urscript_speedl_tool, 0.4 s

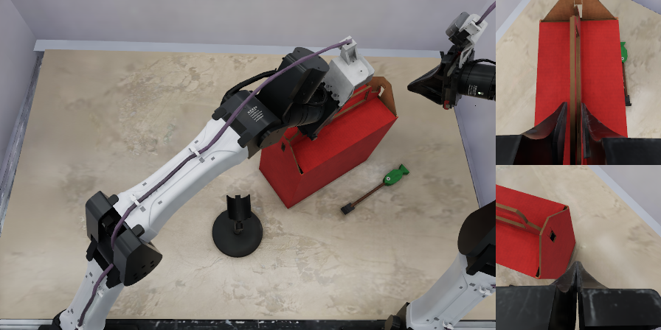R 351 615 459, -72 44 54, 60 3 80, 0. L 170 621 390, 71 52 47, 53 3 -85, 15. Camera 862, 3 91 41, 100 -3 0

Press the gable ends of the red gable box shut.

speedl(in_tool([0.000, 0.000, 0.000, 0.00, 0.00, 0.00]), a=5) # right
rq_move(255) # right
speedl(in_tool([-0.010, 0.001, 0.008, 0.00, 0.02, -0.01]), a=5) # left
rq_move(214) # left
